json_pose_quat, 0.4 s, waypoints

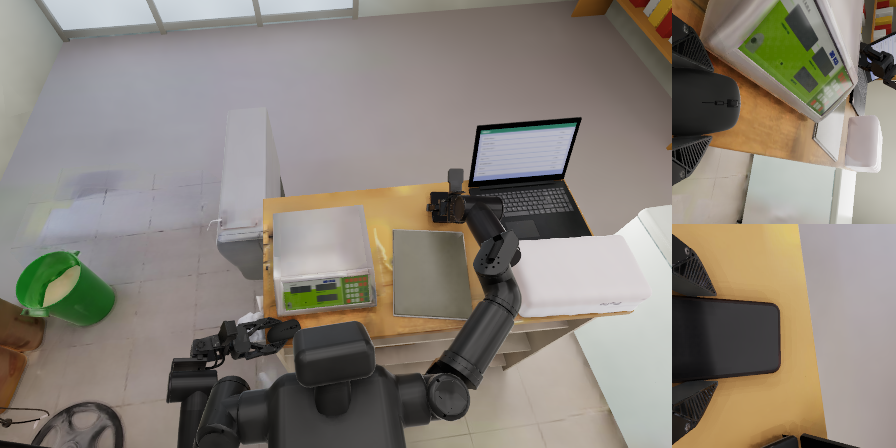R 673 -456 20, 54 -9 -84, -15 -99 0, 76. L 263 151 25, 25 -87 -42, -96 -27 -1, 58. Camera -98 -18 1207, 53 -3 -85, -9 -100 -3
{"right": {"position": [0.673, -0.456, 0.020], "rotation": [0.024, 0.956, -0.074, 0.284], "gripper": 0.076}, "left": {"position": [0.263, 0.151, 0.025], "rotation": [0.322, 0.672, -0.510, 0.430], "gripper": 0.058}}

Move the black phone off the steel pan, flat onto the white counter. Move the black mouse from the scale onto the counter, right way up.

{"right": {"position": [0.673, -0.457, 0.009], "rotation": [0.025, 0.956, -0.073, 0.283], "gripper": 0.054}, "left": {"position": [0.263, 0.150, 0.015], "rotation": [0.324, 0.674, -0.506, 0.429], "gripper": 0.043}}
